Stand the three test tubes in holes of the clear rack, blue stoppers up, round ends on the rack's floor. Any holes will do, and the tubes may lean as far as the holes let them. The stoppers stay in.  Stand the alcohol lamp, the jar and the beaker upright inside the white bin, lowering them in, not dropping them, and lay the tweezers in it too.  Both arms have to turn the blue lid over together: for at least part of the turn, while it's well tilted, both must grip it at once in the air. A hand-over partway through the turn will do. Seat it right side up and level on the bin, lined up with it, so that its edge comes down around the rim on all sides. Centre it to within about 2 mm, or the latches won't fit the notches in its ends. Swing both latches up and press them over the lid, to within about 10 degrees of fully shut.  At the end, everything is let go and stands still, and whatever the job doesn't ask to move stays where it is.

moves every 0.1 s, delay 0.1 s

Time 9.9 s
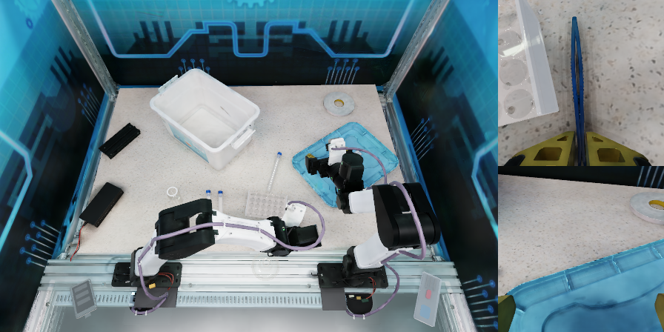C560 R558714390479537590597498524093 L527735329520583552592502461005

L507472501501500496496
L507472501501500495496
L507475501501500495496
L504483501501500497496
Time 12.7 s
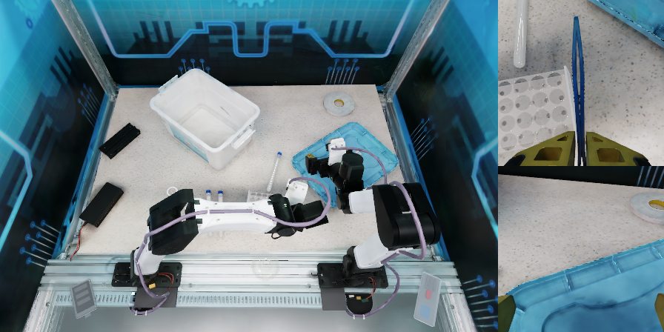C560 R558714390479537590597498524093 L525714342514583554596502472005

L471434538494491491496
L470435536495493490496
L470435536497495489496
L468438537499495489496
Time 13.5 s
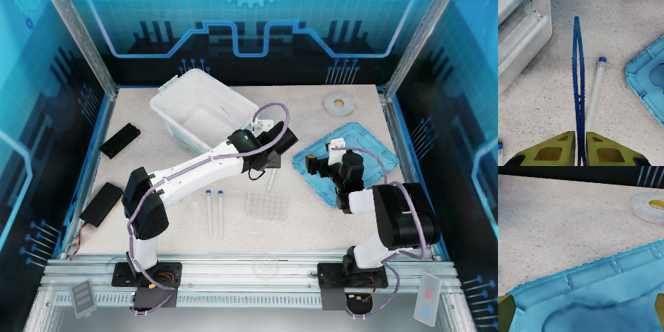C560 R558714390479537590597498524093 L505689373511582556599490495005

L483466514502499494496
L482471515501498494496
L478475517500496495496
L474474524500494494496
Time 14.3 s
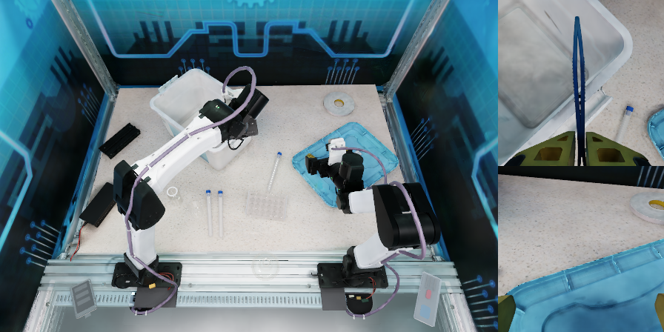C560 R558714390479537590597498524093 L488681392503580559598487513005

L477515525494491495496
L478516525494490494496
L487509519496493493496
L491510520498494493496
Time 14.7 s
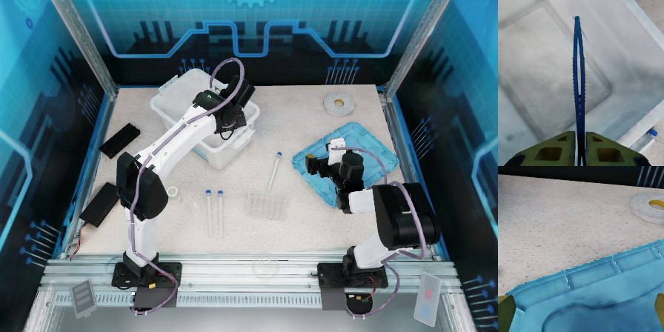C560 R558714390479537590597498524093 L478689400495584554596490525004

L492511522499494493496
L490515528500493493496
L492513527501494493496
L493514529503495494496
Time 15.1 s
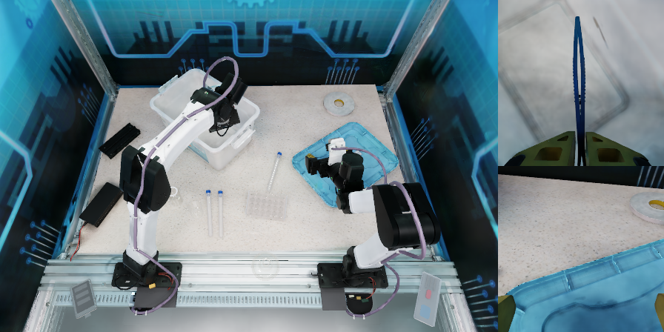C560 R558714390479537590597498524093 L472696406490586550595492531004

L495513530505496495496
L493517533505497497496
L494515527504498497496
L492520525504498500496
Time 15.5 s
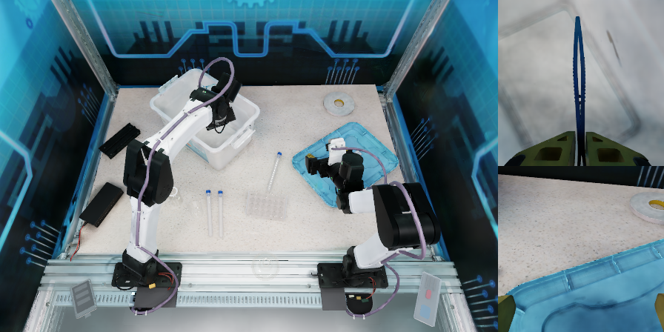C560 R558714390479537590597498524093 L468703414488585551593491536004

L492522524504499501496
L490529526504500503496
L492524520503500502496
L491528518503500503496
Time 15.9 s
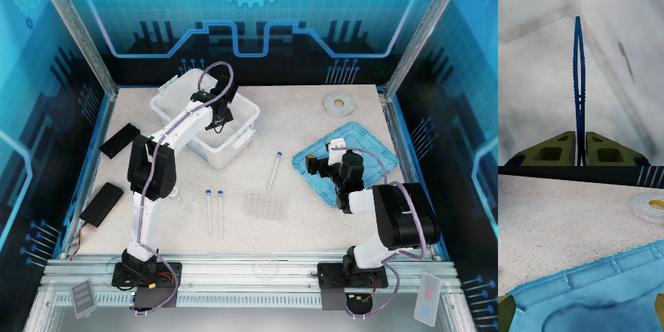C560 R558714390479537590597498524093 L465712419485584551593494537004

L491528517503500503496
L491532518504501504496
L493527515503501503496
L494525511503500502496
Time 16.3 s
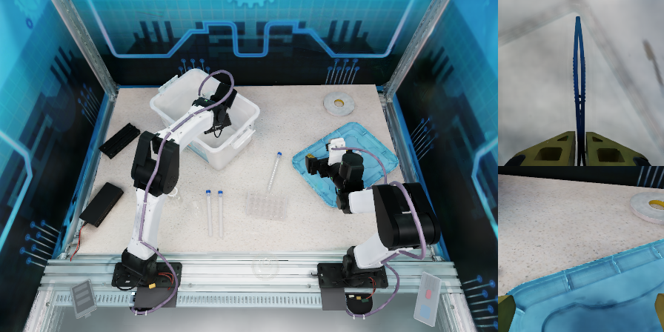C560 R558714390479537590597498524093 L462722422481584551593499537004

L497519510504500501496
L498517510504500500496
L498517509503500500496
L499516507
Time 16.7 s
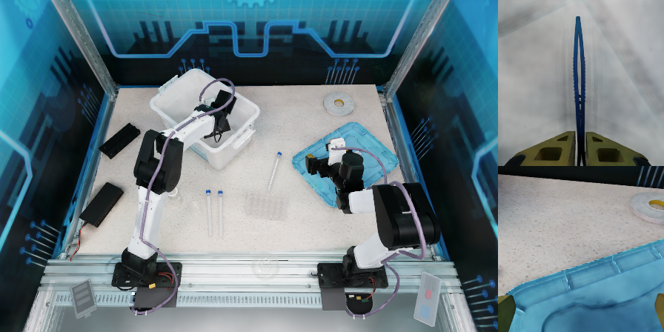C560 R558714390479537590597498524093 L461728423479583552593500536004

L498513505
L498511505
L499510505
L499510505
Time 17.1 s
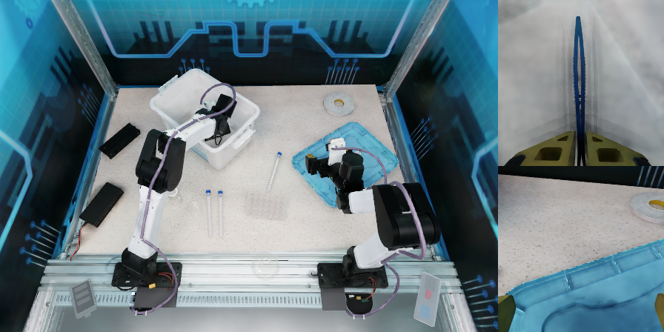C560 R558714390479537590597498524093 L461732423479582553593501536004

L498511504
L498510503
L499507504
L499504504
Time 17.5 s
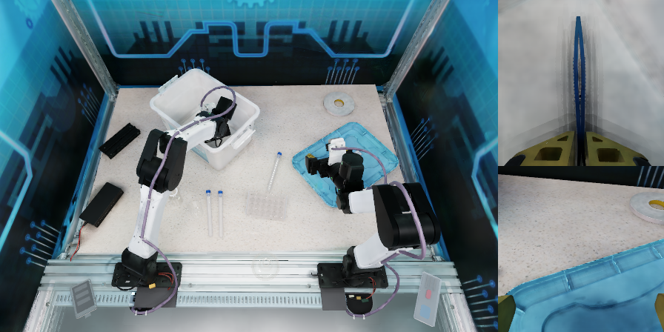C560 R558714390479537590597498524093 L461735423479582553593501536004

L499503504
L498502504
L499502504
L498502503
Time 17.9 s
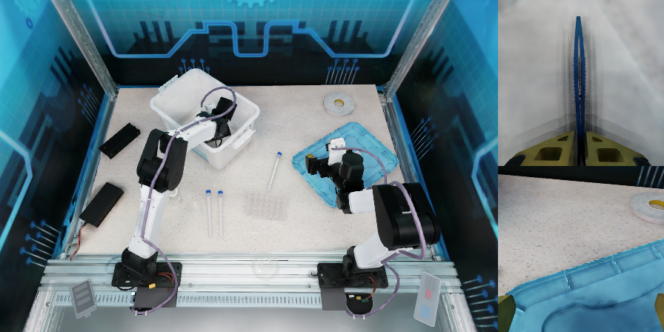C560 R558714390479537590597498524093 L461735423479582553593500536004

L498502502
L499502501
hold
hold
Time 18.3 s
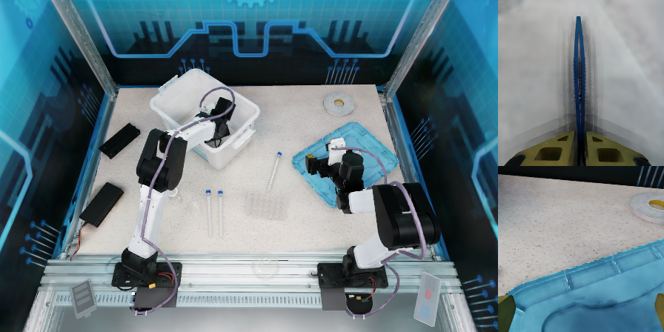C560 R558714390479537590597498524093 L461735424479582554593499537004

hold
hold
hold
L501501500499501500540
L501501500499501500540
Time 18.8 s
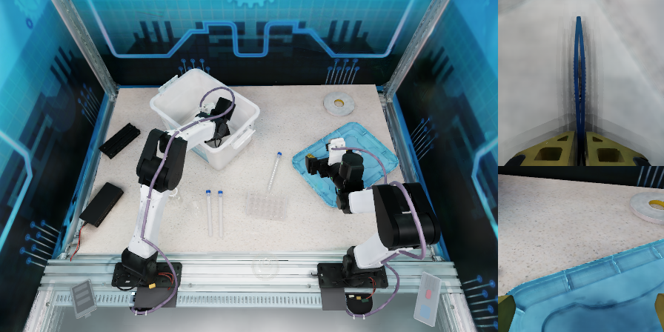C560 R558714390479537590597498524093 L461735424479582554593499537016

L501500500499501500540
L501499500499500499527
L501498500499500499520
L501498500499500499507
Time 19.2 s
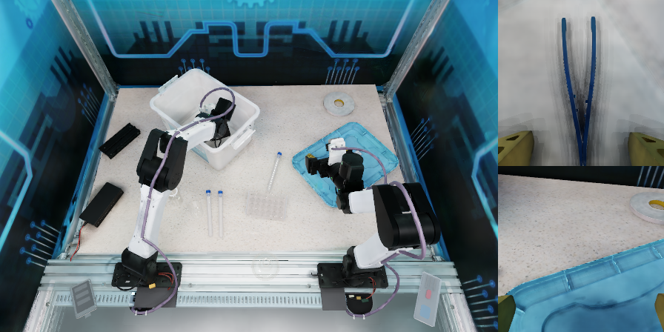C560 R558714390479537590597498524093 L461736424479582553593500536068

L501498500
L501498500
L501498500
L500498500
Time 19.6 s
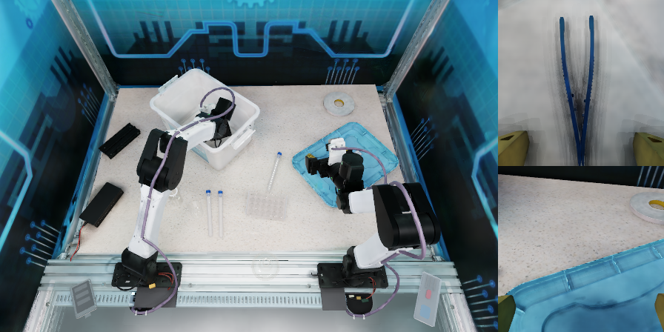C560 R558714390479537590597498524093 L461735424480582553593499536068

hold
hold
hold
L499483498499500501500
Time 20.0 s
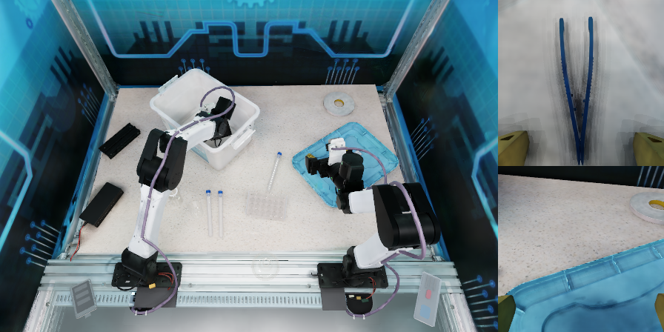C560 R558714390479537590597498524093 L461735424480583553593500536068

L498467496498500501500
L498455496
L497449495499501501500
L503439493501507502500
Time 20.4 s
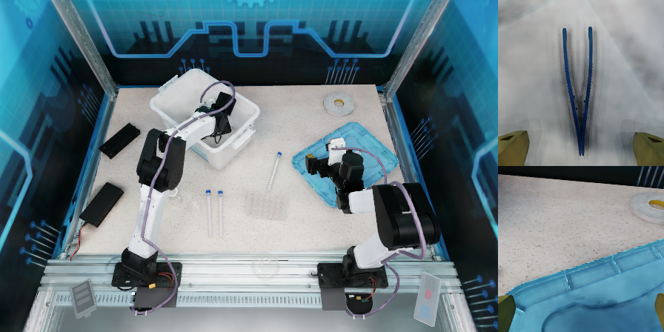C560 R558714390479537590597498524093 L461730424479584550593503536068

L509428491503512503500
L514413486506519505500
L512425489506515503500
L515422484507519504500
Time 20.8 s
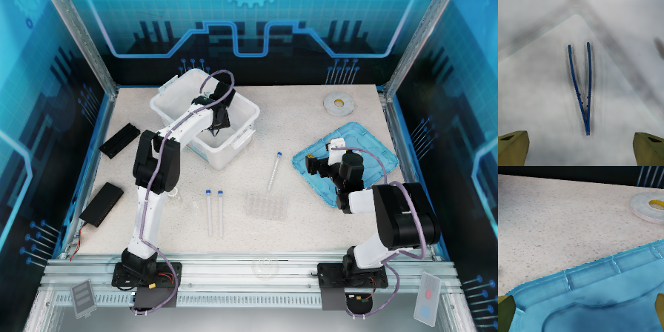C560 R558714390479537590597498524093 L461715422480583552596506526068

L515426473506520503500
L514425460504521503500
L510439465504516501500
L505452462501511499500
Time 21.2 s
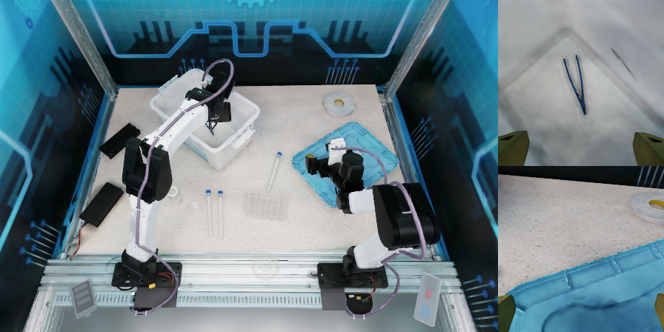C560 R558714390479537590597498524093 L465696416488580558599507510068

L500469459498507497500
L497477451495506497500
L499479459496505496500
L500475457498503494500
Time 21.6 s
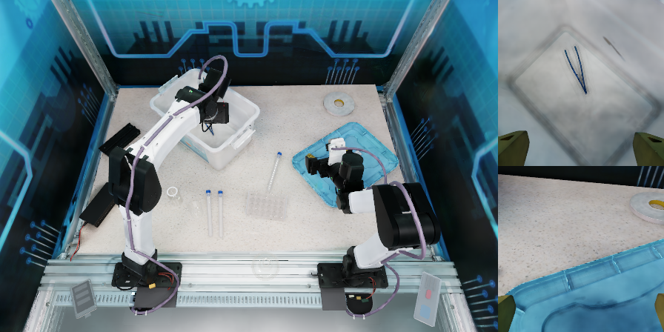C560 R558714390479537590597498524093 L464690406492583555600506505068

L498477454498500493500
L495481446496499492500
L497483457497498492500
L496485457498497492500
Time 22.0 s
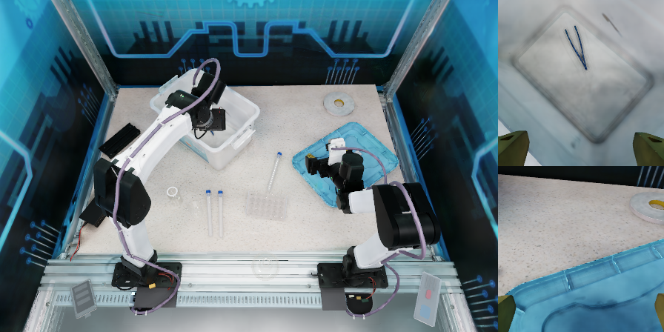C560 R558714390479537590597498524093 L463685394496586552600502505068

L495490454497496493500
L493494446495496493500
L495491458497497494500
L494494459498497494500
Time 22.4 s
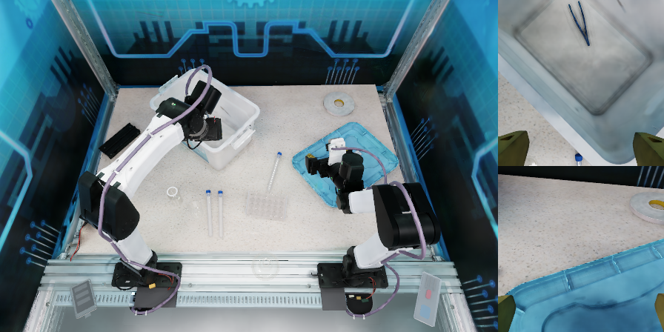C560 R558714390479537590597498524093 L461684383498588547600498508068

L494501456498497494500
L493509448497497495500
L495503460499497495500
L496506464499496495500
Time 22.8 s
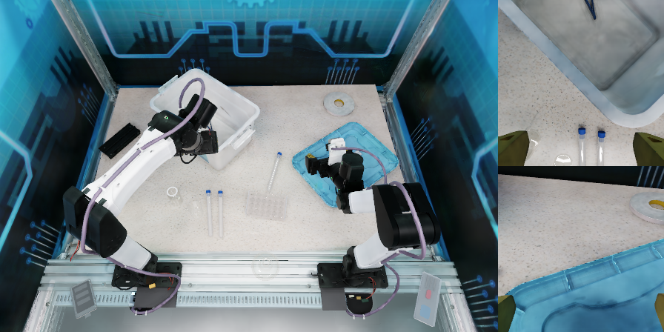C560 R558714390479537590597498524093 L458687371499590543599496511068

L496513465497496495500
L496522458495496496500
L498516465497496496500
L498517466497495495500
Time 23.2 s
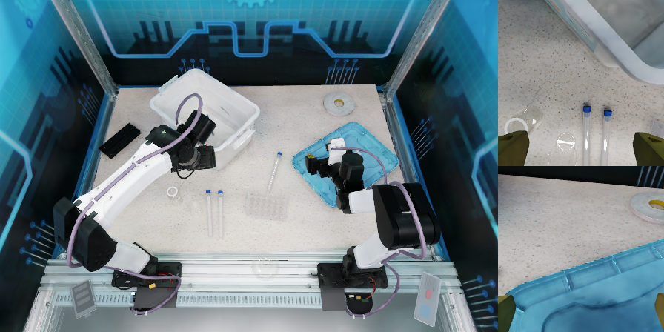C560 R558714390479537590597498524093 L457693361498593538599496514068

L498520466496494496500
L497527462494494496500
L499521469495495496500
L498522470495494496500
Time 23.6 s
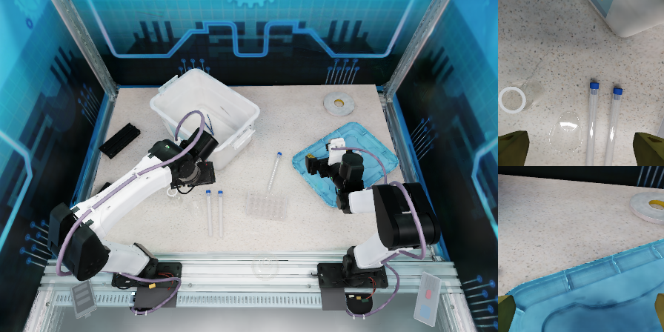C560 R558714390479537590597498524093 L456702352496595530598498518068

L498522472495493496500
L498525471494493496500
L499521475495494496500
L500518482498495496500
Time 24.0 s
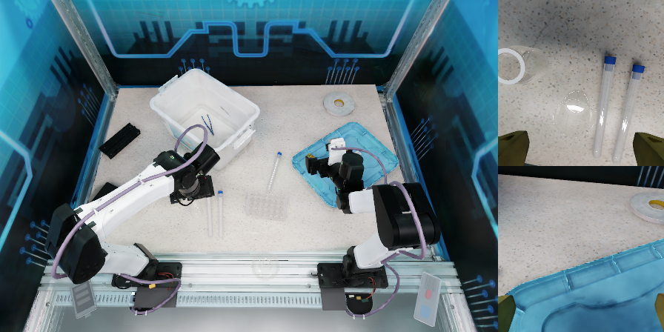C560 R558714390479537590597498524093 L454709344494598521597501524068

L500515487499496496500
L500513490500497496500
L501510492501497496500
L501509493501498497500
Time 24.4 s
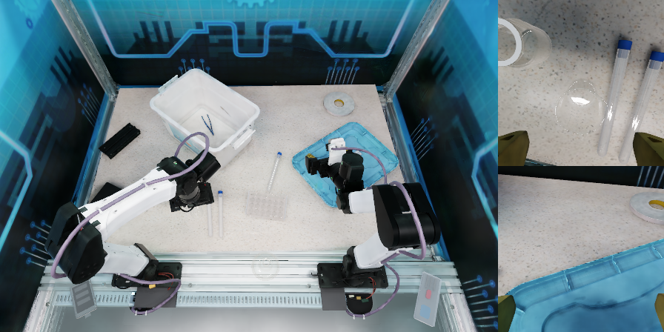C560 R558714390479537590597498524093 L454714341493598517596502527068

L501509493501498497500
L500509493501498497500
L500510492
L500509493
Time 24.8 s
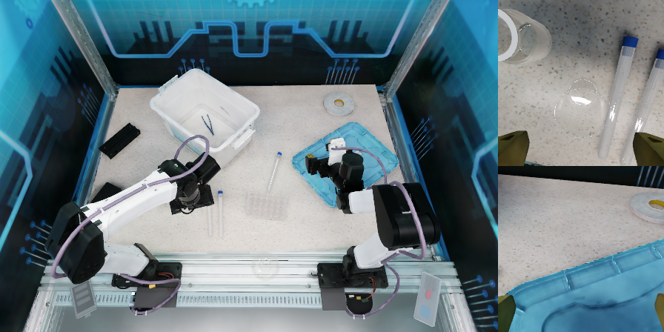C560 R558714390479537590597498524093 L453717340493598516596502529068

L501506494
L501503495
L501502495
L501502495
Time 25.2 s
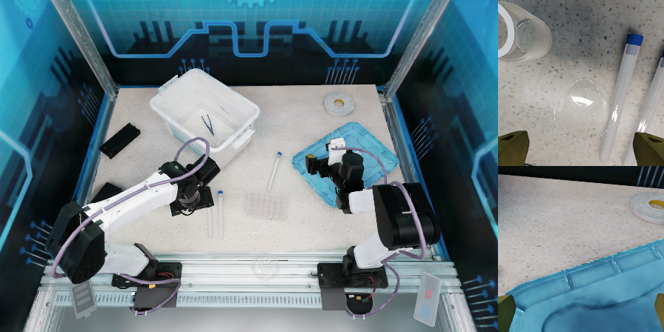C560 R558714390479537590597498524093 L453718340493598516596502529068

L501502495
L501501495
L501500496
L501498498
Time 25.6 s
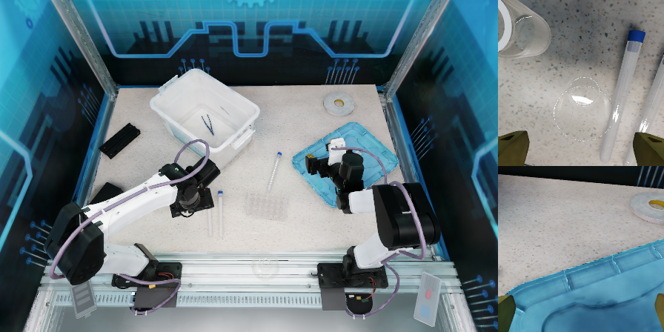C560 R558714390479537590597498524093 L453718339494598517596500529068

hold
hold
hold
hold
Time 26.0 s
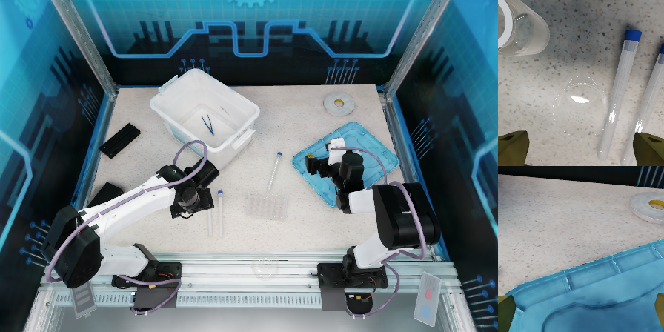C560 R558714390479537590597498524093 L454718339496598518596499529068

L499505503500507500500
L499510506500514500500
L499516508500520500500
L499517510501522500500
L501513510502519500500
